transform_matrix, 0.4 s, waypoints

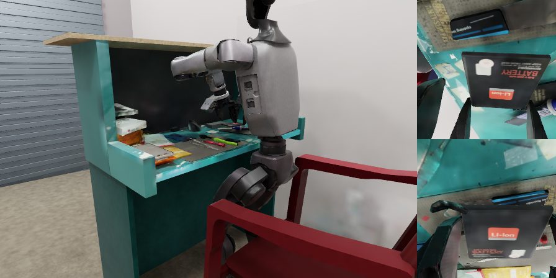R 165 -86 74, 6 33 -94, -99 16 0, 58. L 174 -28 88, -7 -34 -94, 98 -18 -1, 81. Camera -523 729 276, 71 -66 -25, -68 -73 0
right matrix: -0.151 -0.987 0.057 0.165 -0.929 0.162 0.333 -0.086 -0.337 -0.003 -0.941 0.074; gripper: 0.058
left matrix: 0.161 0.984 -0.071 0.174 0.925 -0.176 -0.338 -0.028 -0.345 -0.011 -0.939 0.088; gripper: 0.081

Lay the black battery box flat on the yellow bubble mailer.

right matrix: -0.149 -0.987 0.059 0.165 -0.929 0.160 0.334 -0.086 -0.339 -0.005 -0.941 0.074; gripper: 0.042
left matrix: 0.166 0.984 -0.067 0.175 0.925 -0.179 -0.335 -0.033 -0.342 -0.006 -0.940 0.070
